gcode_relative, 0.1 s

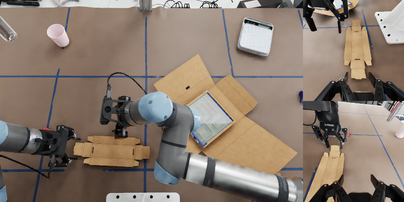R 382 109 67, 12 49 -86, 99 -6 10, 88. L 279 258 25, -3 -42 -91, -100 6 0, 70. Camera 189 -20 792, 35 -1 -94, -1 -100 1

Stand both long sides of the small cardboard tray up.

T2 G91 G1 X0.0 Y0.0 Z0.0 A0.0 B0.0 C0.0 S70.1
